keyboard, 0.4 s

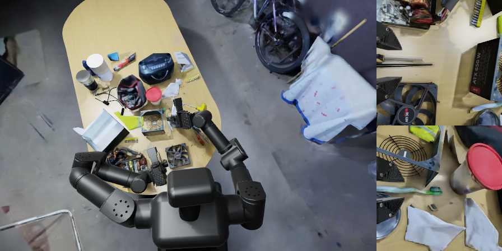R -122 1182 461, -46 81 37, 87 31 38, 26. L -181 1152 155, -12 93 36, 95 0 31, 45. Camera 1251, -1 95 32, 100 1 0

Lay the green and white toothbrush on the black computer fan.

R> a15 f22 w12 x2 L> x1
